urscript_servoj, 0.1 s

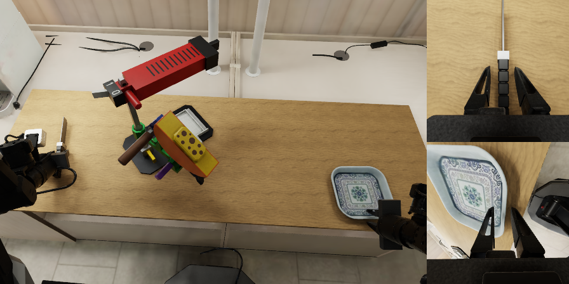R joints -16 108 -22 -21 8 70, 288 -388 61, 47 4 -88, -88 -6 -47, 22. L joints 23 137 -35 -59 -9 7, 417 472 53, 76 15 -64, 19 -98 0, 34. Camera 40 -6 774, 53 4 -85, 7 -100 0
servoj([-0.2857, 1.8931, -0.3916, -0.3594, 0.1392, 1.2208]) # right
rq_move(194) # right
servoj([0.3928, 2.3842, -0.6028, -1.0383, -0.1621, 0.1226]) # left
rq_move(161) # left

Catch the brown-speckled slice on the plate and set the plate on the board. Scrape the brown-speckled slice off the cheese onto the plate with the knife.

servoj([-0.2831, 1.9052, -0.3951, -0.3587, 0.1395, 1.2169]) # right
rq_move(160) # left
